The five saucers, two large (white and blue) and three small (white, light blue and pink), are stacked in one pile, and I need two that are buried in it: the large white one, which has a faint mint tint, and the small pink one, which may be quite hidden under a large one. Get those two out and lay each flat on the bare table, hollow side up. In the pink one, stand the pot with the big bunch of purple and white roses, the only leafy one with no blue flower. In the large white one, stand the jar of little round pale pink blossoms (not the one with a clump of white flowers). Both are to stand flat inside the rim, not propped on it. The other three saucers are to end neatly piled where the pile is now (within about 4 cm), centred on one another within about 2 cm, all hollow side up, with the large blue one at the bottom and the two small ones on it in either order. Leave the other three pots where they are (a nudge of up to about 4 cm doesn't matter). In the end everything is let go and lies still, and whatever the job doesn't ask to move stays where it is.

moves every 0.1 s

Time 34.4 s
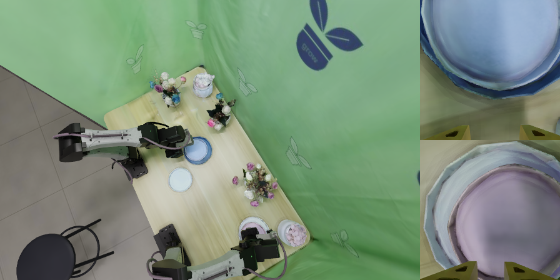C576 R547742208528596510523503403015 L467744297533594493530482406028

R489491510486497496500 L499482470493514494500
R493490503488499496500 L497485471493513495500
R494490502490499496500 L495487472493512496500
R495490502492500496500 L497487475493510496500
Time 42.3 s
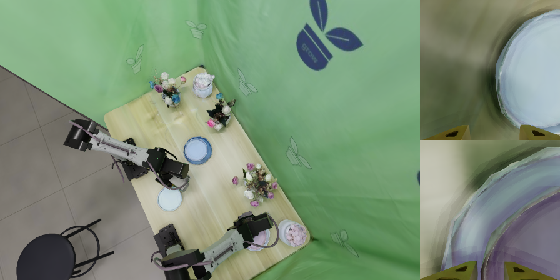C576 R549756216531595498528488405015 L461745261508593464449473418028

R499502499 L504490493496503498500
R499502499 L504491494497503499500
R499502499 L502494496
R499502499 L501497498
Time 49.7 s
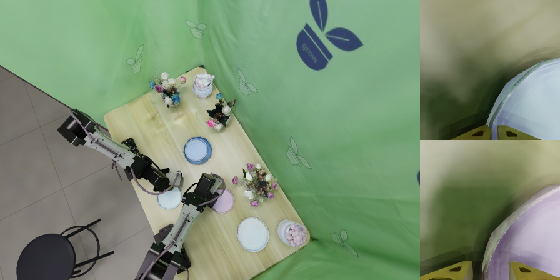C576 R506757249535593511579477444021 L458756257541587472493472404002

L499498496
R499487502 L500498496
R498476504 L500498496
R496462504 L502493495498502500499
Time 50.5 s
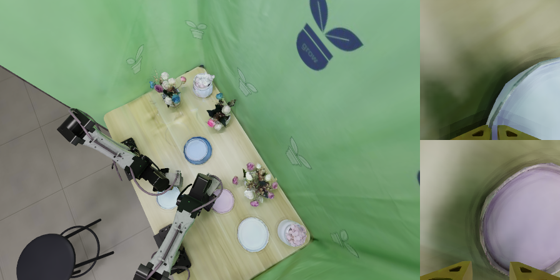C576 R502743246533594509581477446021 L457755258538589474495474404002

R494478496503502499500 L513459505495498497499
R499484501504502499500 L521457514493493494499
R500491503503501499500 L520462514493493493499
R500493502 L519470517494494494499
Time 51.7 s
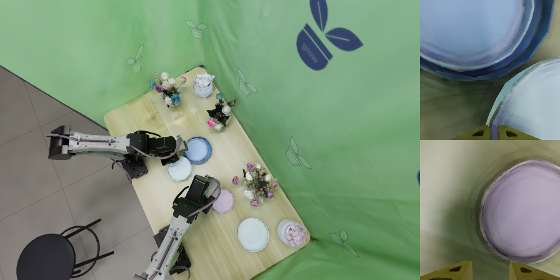C576 R501738246534593512580478444021 L465745292546589492536474410002

L522479530497494493499
L522479527497495492499
L523478524498496492499
L523477520498498491499
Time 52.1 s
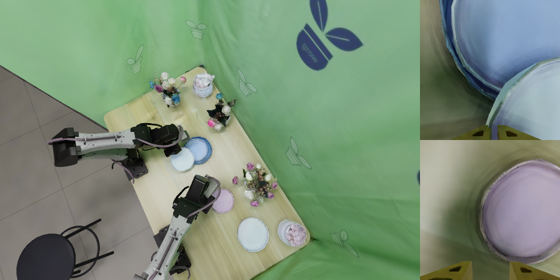C576 R501738246535593512580478444021 L467746301544590496546474415002

L522478515499499491499
L520479512499500491499
L520479511499500491499
L520479511499500491499
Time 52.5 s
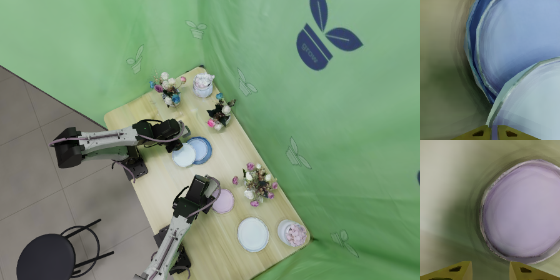C576 R501738246535593512580478444021 L468746306544590498550474418002

L520479509499500491499
L519479509499500491499
L520479509499500491499
L520479510499500491499
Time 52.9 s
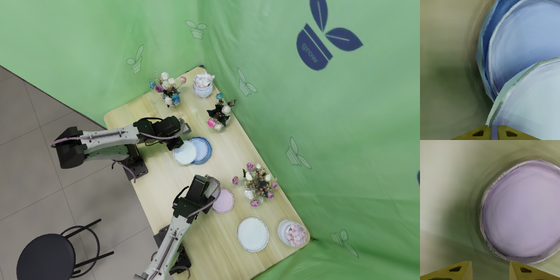C576 R501738246535593512580478444021 L469745308544590500553474419002

L519479507499502491499
L518479504500502491499
L518480502500503491499
L518480502500503491499
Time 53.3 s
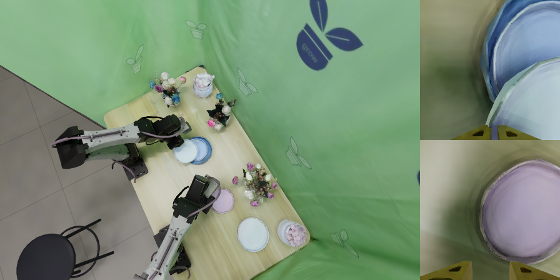C576 R501738246535593512580478444021 L469745310545589500554473420002

L517480501500503492499
L517480501499503492499
L514484501499503493499
L508491500499502496499
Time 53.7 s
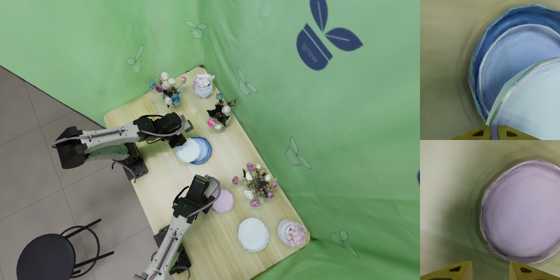C576 R501738246535593512580478444021 L473741310550587499550470419002

L503496499
L501498500
hold
hold
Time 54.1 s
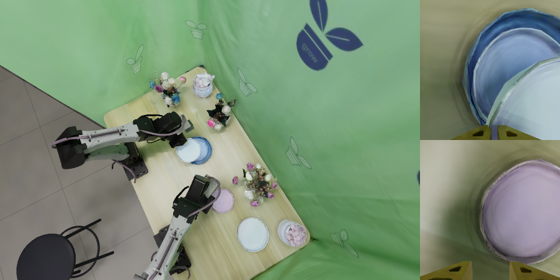C576 R501738246535593512580478444021 L474740310551586498549469419002

hold
hold
R510492503501504501540
R519483506503507501540
R528477509505510502540
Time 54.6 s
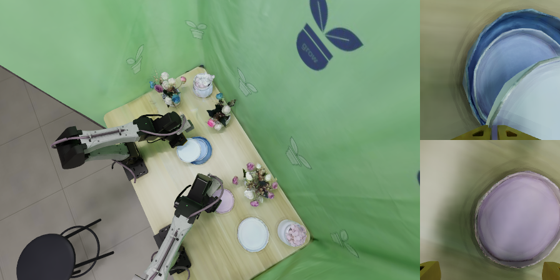C576 R505734248536592513577478440067 L474740310551586498549469419002

R531478508505511503533
R530480508504511504521
R529480509505511505505
R529480510505512505500
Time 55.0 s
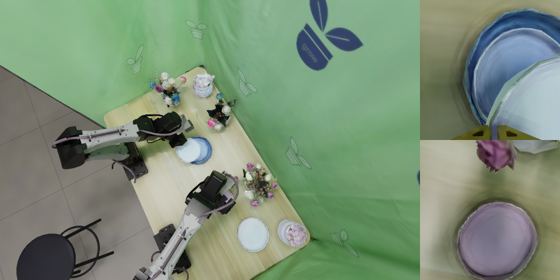C576 R516724250537592513569482430093 L474740310551586498549469419002

R529480510506512505500
R529480510506512505500 L506505503500499499499
R530480510506512505500 L512510506
R530481510507512505500 L516513509499498499499
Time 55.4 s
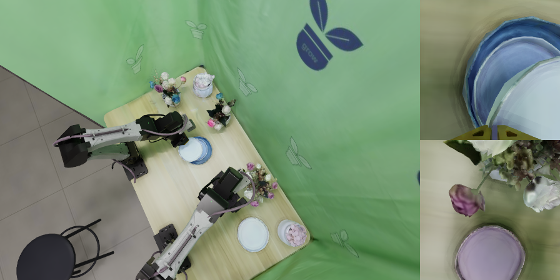C576 R526715254538592514560487421093 L476742311552586498549469419002

R529482510507512505500 L513514507
R526485509506511505500 L510511504
R523488508505510505500 L509508503
R518492507504509505500 L507506502
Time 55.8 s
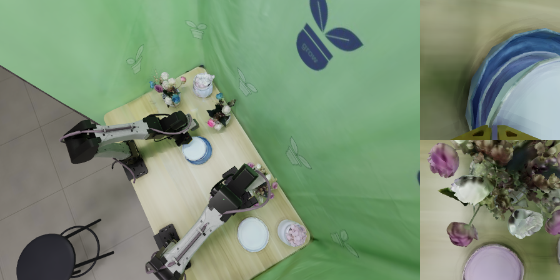C576 R535707256538591515551493415093 L480746313551586498550469419002

R514496505503507505500 L505506501
R512498504503506504500 L504506500
R510500503503505504500 L504507500
R509501502502505504500 L503508499
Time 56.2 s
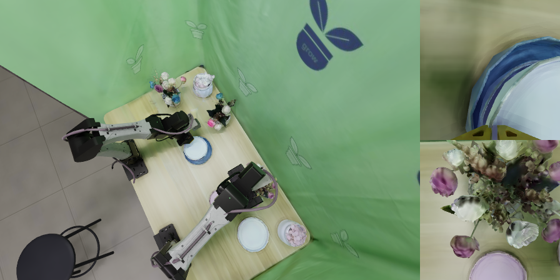C576 R539704258538591516547495412093 L481747314552585499549469419002

R508502502502504504500 L501509498
R508503503502504504500 L500509498
R508503502501504504500 L500509498
R508503502501504504500 L499511497
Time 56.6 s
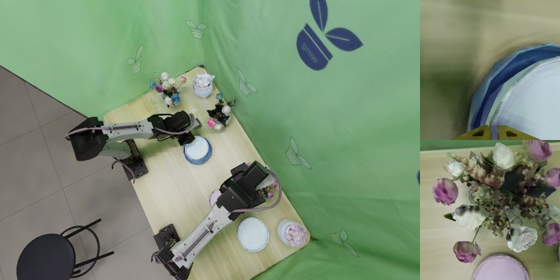C576 R541702259538591516544497410093 L483748314552585499549469419002

R507505501501503504500 L498510497
R505507500501502504500 L497508496
R503508500501502504500 L496507495
R502509500500501504500 L496507496
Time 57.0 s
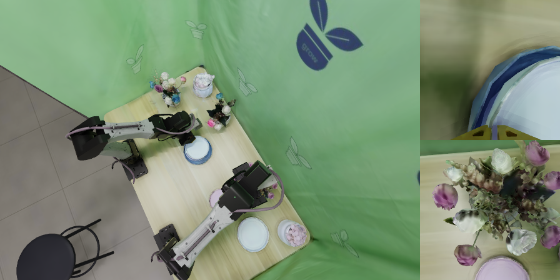C576 R542701259538591516543498410093 L483749314553585499549469419002

R502509500500501504500 L496507496
R502509500500501504500 L496507496
R501507500500501503500 L495507495
R500504500 L495506496
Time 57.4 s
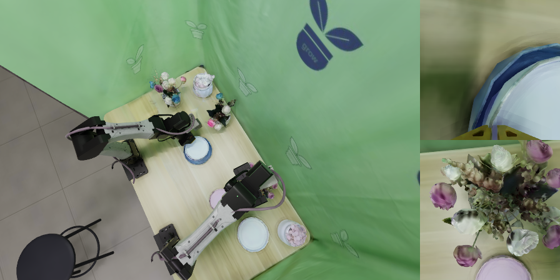C576 R543703259536592516542499409093 L482750314552585499550468420002

L497504498
L499502499
hold
hold
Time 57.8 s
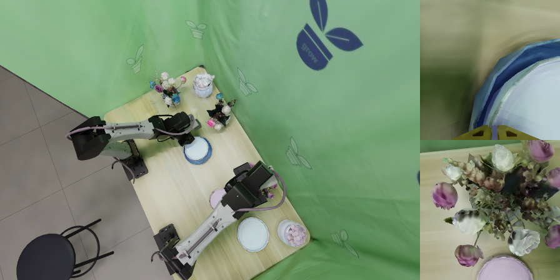C576 R543703259535592516542500409093 L482750314552586499551468420002

hold
hold
R504514500 L500499499499500500514
R508526501 L500499499499500500513
R510539500 L500499500499500500509
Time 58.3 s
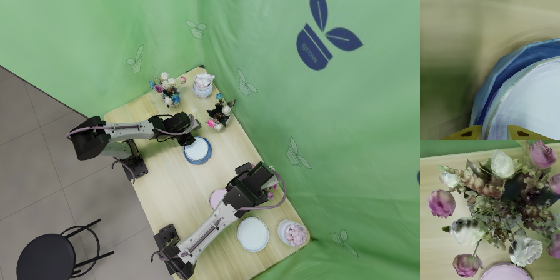C576 R545707260537592517541500409093 L482751314552586498551468420013

R509544500498498501500 L500499500
R507538500498497501500
R507538501498497502500 L500487501
R509540503498497502500 L501475503
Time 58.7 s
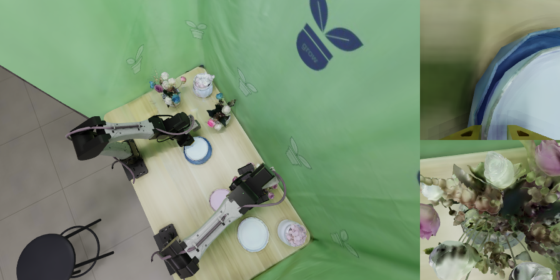C576 R549718260537591517541501409093 L480751312548588496552468421013

R509540504498497502500 L500463505502500497500
R506536503497497502500 L502454507504500492500
R504528502497498502500 L497459506504501493500
R503522501498498501500 L497466505504501494500
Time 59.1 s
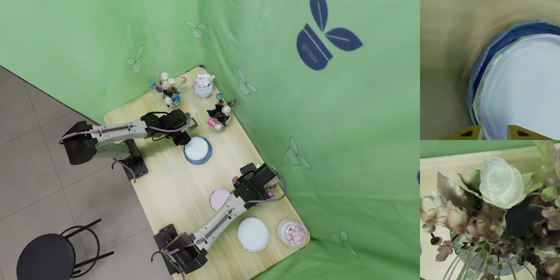C576 R552727262536592517541500409093 L477742312548587496553467422013

R502518500 L500473505504501495500
R501517501 L500477504503501495500
R501516503498498501500 L499480504503501496500
R501515503498498501500 L498481504503501496500
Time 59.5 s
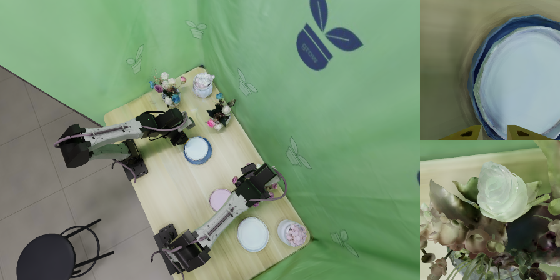C576 R553730262536592516541500409093 L474739312548587496553467422013

R501514504 L499480504504501495500
R501511505 L499480504504501495500
R502510506 L498482503503501496500
R502509505 L499484503503501496500
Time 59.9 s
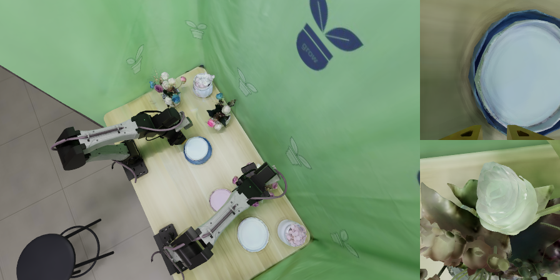C576 R554733263535592516541500409093 L472737311549587496552467421013

R502506504 L501485504503501496500
R501503504 L503486504503501496500
R501502504 L503488504503501497500
R501502504 L504488504503501497500
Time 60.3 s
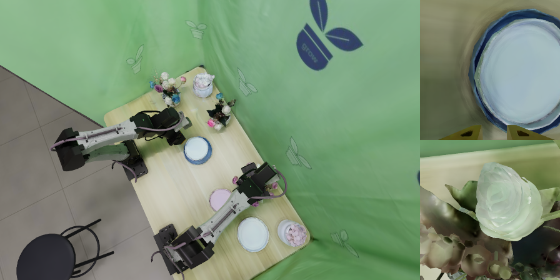C576 R554734263535593516541500409093 L472737311549587496552467421013

R501502504 L504488505503501497500
R500502502 L504488505503501496500
L504489504503501497500
L502493502
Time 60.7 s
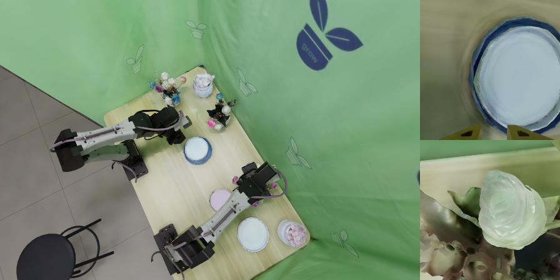C576 R555734263535592516542500409093 L473734312552586497551467420013

L501496501
hold
hold
hold
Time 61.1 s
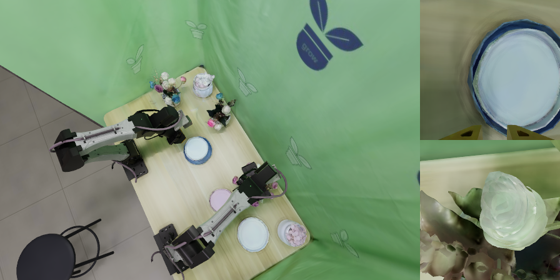C576 R555734264535592516542500409093 L473734312552585498550467420013

R499501500500500500460 L492489502500499500540
R499501500500500500460 L483477503500499500540
R499501498499500500474 L480466505501500498540
R499501498499500500474 L481462505501502496540
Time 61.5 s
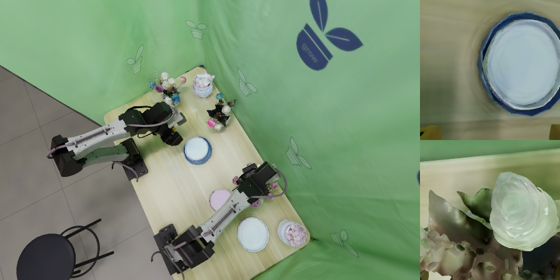C576 R554734264535592517543500410077 L466726313550587498553468422073

R500501498499500500474 L480464504501503497530
R500501498 L488476502501503498511
R499486498 L489477502501504497500
R498471497 L485476501500503499500
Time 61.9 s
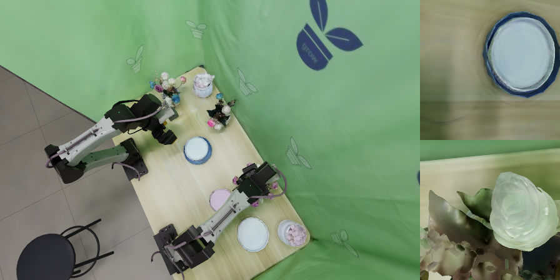C576 R553734263534593515543499410077 L459717315550586498553467422093

R487466492 L490481501500503498500
R481463490503500496490 L499489501501503497500
R474459487505500495490 L502499498500503499500
R466459482506500494490 L501502498
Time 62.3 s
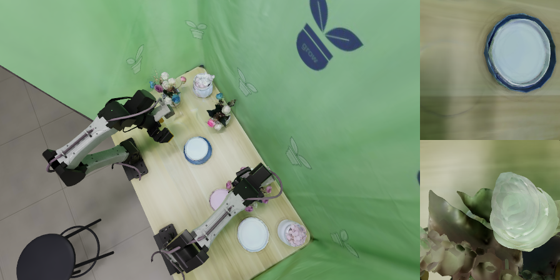C576 R545731259530595512545497411077 L458713315552585499551468420093

R466463480506500494490 L501502498
R465470479506501494490 L501502498
R477475486506502495490 L501502498
R477477487506502495490 L501502498
